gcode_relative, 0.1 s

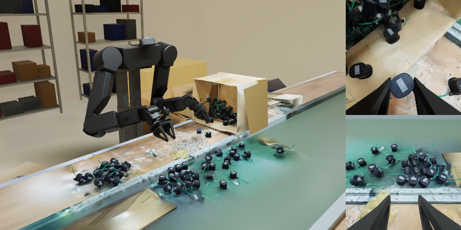R 466 -165 126, 85 0 -53, 0 -100 1, 42. L 313 273 66, 48 51 -71, 71 -70 -2, 33. Camera 1408 -997 700, -70 63 -34, 67 74 0

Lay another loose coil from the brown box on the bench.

T1 G91 G1 X0.0 Y0.0 Z0.0 A0.0 B0.0 C0.0 S42.2
T2 G91 G1 X-6.5 Y-13.2 Z-3.2 A0.2 B-0.2 C-1.5 S0.0
